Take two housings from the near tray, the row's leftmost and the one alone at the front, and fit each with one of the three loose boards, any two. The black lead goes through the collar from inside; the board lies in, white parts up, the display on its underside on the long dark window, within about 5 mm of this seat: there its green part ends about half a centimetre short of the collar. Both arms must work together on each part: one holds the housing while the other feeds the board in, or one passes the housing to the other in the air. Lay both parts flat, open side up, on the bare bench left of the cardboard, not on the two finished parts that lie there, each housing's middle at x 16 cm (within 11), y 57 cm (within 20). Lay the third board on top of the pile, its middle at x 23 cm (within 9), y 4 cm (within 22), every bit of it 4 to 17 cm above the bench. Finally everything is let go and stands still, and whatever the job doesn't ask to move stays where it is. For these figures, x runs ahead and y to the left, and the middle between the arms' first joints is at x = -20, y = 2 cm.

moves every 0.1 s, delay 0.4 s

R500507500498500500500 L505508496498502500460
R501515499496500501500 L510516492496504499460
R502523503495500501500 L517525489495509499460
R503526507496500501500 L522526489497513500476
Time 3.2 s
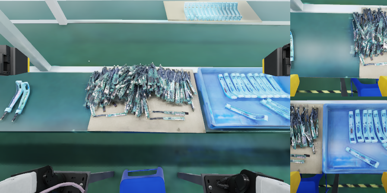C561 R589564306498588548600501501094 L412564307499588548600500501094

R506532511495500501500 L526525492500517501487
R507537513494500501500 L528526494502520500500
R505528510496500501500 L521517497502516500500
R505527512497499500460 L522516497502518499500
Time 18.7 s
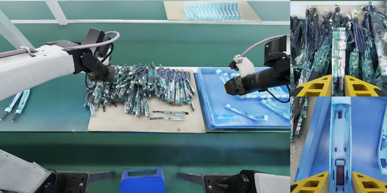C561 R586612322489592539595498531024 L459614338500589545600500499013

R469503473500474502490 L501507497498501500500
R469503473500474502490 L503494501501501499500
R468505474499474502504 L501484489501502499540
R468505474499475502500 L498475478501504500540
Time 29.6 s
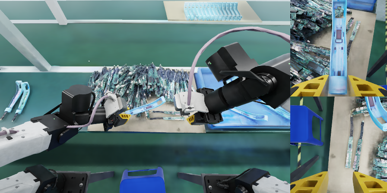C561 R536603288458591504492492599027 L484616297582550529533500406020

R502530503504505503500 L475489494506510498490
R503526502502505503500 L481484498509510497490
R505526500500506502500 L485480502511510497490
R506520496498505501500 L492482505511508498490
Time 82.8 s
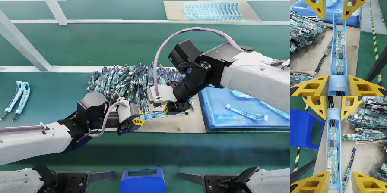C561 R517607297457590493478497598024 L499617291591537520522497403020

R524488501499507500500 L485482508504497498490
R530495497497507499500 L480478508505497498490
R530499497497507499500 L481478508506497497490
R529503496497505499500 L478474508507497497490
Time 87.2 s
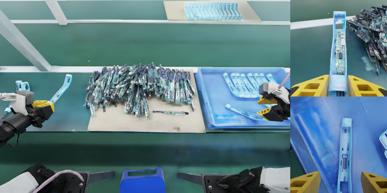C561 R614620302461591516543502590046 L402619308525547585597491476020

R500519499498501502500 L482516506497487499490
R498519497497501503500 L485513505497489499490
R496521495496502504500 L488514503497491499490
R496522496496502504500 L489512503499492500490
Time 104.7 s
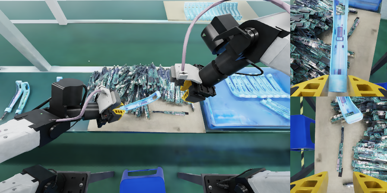C561 R534596304456590499500501600027 L479612299579552531536501407020

R501534497500501502500 L481502490502507500490
R501536497499503501500 L481501491502507499490
R502535497498505501500 L484497494504507499490
R502531497497506501500 L487496496504507498490
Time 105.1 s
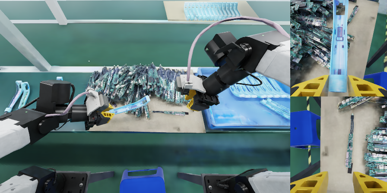C561 R538605301457590493500507600027 L469615296578556527533499406020

R503529496496506501500 L489497496504507498490
R503527496496506501500 L491499496503506498490
R503526496496505500500 L493500496502505499490
R503525494495505500500 L496500495502505499490
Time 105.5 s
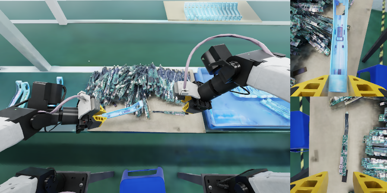C561 R537615303454589499501501600027 L463616293579558522530497405020

R503524494494504499500 L499501495501505498490
R504521492493503499500 L500501496500504498490
R503521493494503499500 L501501497500503498490
R503523494494503499500
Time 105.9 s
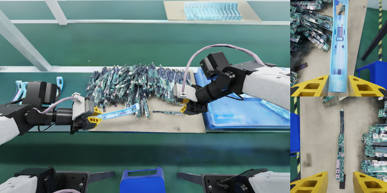C561 R537620304452588504505499600027 L459615291579557520526498403020

R504522493494503499500
R504522493493502499500
R504522493494502499500 L500501499498500498490
R503522495495502499500
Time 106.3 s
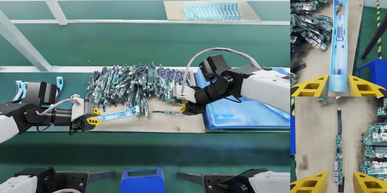C561 R536622305451587506507497600027 L459616290580557518522500402020

R503521495495502499500
R504519494494502499500
R504518492493502498500
R504517491493502498500
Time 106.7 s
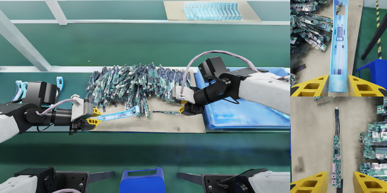C561 R536624305450587507508496600027 L459616290581557518522500402020

R504517492493502498500
R504517492494501498500
R504516492494501498500
R504513493495501499500
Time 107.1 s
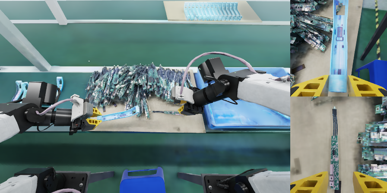C561 R536625306450586508508496600027 L459616290581556517522499402020

R503507496497501499500
R502503499
hold
hold
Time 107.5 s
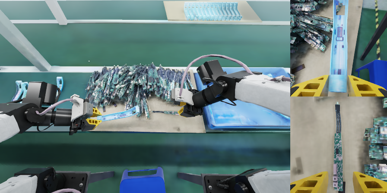C561 R536628305451587505509499600027 L459616290581556517522499402020

hold
hold
R502506498499500500500
R504511496498500499500
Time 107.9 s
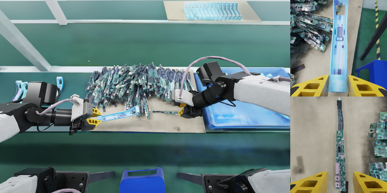C561 R537629304451587504510501600027 L459616290581556517522499402020

R505513495
R504512496498499499500
R503509499
R501509502502498501500
R500509503503497501500
R499509502503497501500
R498507501503496501500
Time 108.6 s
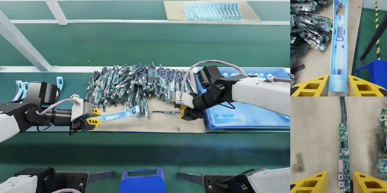C561 R539634303452588501511505599027 L459616290581556517522499402020

R500506499502497500500
R501505498501497499500
R501504498
R501503498
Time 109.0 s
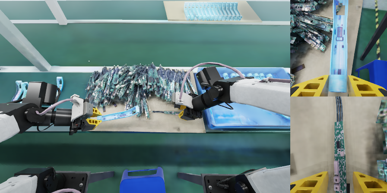C561 R538635304451587503511502599027 L459616290581556517522499402020

R501503498
R501503498
R501502498
R501502499
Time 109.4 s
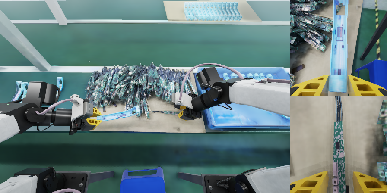C561 R538636304451587504510501600027 L459616290581556517522499402020

hold
hold
hold
hold
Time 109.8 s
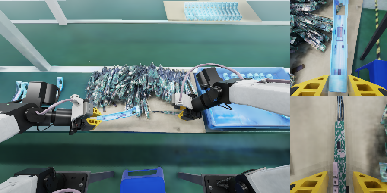C561 R538636304451587503508501600027 L459616290581556517522499402020

R501507496498501499500
R502513492496500499500
R502516493496500499500
R502518495497500499500
R502516497498501499500
R503514498498501498500
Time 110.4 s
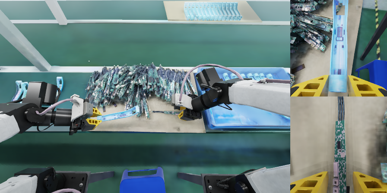C561 R538637304451587503508500600027 L459616290581556517522499402020

R504513497497502497481
R505513496497502497481
R505512493495502496492
R506512492495502496494
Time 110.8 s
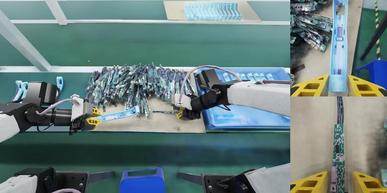C561 R537638305448585505506498600027 L459616290581556517522499402020

R506512492495502496494
R506512492495502496494
R505512492495502496490
R505512492495502496490
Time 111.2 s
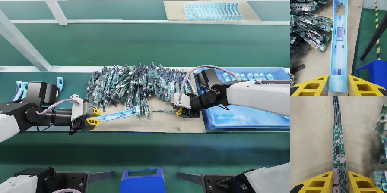C561 R537638306448585507506496600014 L459616290581556517522499402020

R506507492496502497490
R506503491498502497490
R505495491501502498490
R505488490503502499490
R504484485503502499490
R501480483504501500490
R497468496508501502490
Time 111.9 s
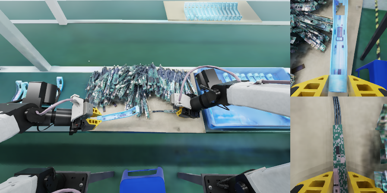C561 R537638306448585508506495600014 L459616290581556517522499402020

R493460507510501503490
R494469508506502503490
R496478505503502502490
R496483504502501501490
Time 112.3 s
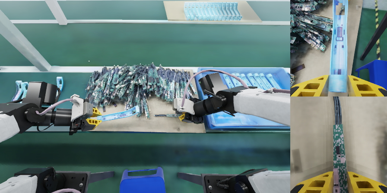C561 R539636300450586508507495600014 L459616290581556517522499402020

R496483504502501501490
R496483504502501501490
R495482507503501502490
R494481509504501503490
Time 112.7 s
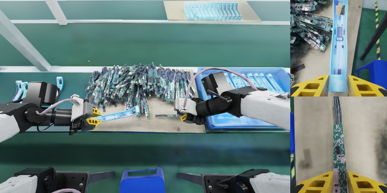C561 R539632298450586509508494600014 L459616290581556517522499402020

R493481511505501503490
R493481511506501503490
R493481511506501503490
R493481511505501503490
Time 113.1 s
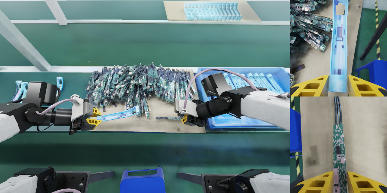C561 R540633296452587506508498600014 L459616290581556517522499402020

R494484510504500503490
R496490506503500502490
R498496501
R498498499
hold
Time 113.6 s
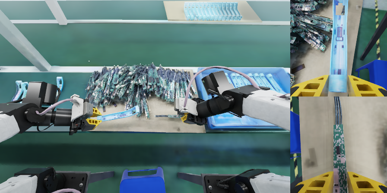C561 R539630298451587509509495599014 L459616290581556517522499402020

hold
hold
hold
R497487507503500502490
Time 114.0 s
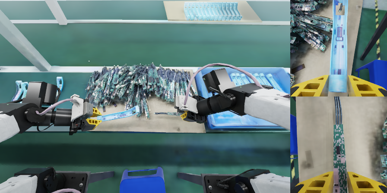C561 R539628299450586511509493599014 L459616290581556517522499402020

R495474514507500503490
R494468519510500503490
R492464519509499502490
R491463515505497500490
R489461515504497499490
R492472514505497499490
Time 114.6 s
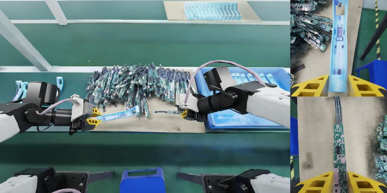C561 R538622302448584515509488599014 L459616290581556517522499402020

R495474509503495495490
R498472504499493489490
R497476507501493490490
R499479508502491486490 L509502492500504500490
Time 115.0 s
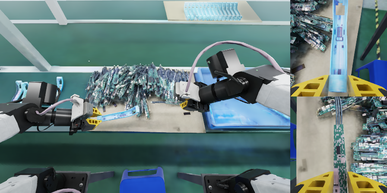C561 R534609306446583518506483598014 L459616290581556517522499402020

R503483500498490481490 L518503484499508500490
R500490494496487479490 L530506480498509500490
R498498492496486479490 L537508480497509500490
R502514491495490480490 L541508484495505501490
